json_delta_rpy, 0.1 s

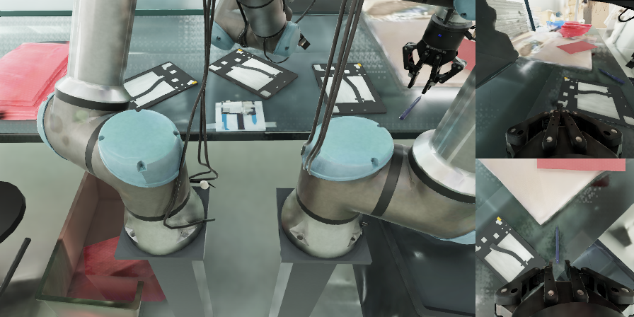R 342 -430 96, 3 -2 -100, -67 -74 0, 30. L 561 -176 85, 23 -68 -69, -95 -32 0, 0. Camera -334 1 562, 67 2 -74, 2 -100 0

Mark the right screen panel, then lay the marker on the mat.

{"right": {"grip": 0.35}}
